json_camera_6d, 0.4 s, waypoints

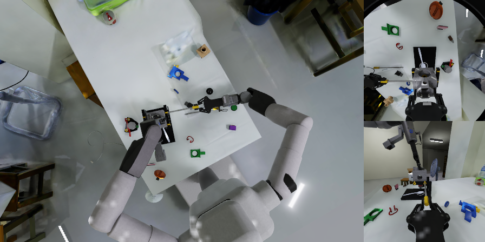R 75 -73 1210, -98 19 -1, -19 -98 6, 15. L -124 -4 1114, -5 -19 98, -98 21 -1, 56. Camera 1318, -1 -5 -100
{"right": {"position": [0.075, -0.073, 1.210], "rotation": [-0.001, -0.058, -0.998, -0.193, -0.980, 0.057], "gripper": 0.015}, "left": {"position": [-0.124, -0.004, 1.114], "rotation": [0.199, 0.961, 0.194, -0.979, 0.205, -0.010], "gripper": 0.056}}

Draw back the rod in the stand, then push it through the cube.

{"right": {"position": [0.062, -0.071, 1.207], "rotation": [-0.001, -0.063, -0.998, -0.203, -0.977, 0.061], "gripper": 0.000}, "left": {"position": [-0.124, -0.004, 1.114], "rotation": [0.204, 0.960, 0.194, -0.978, 0.210, -0.006], "gripper": 0.015}}
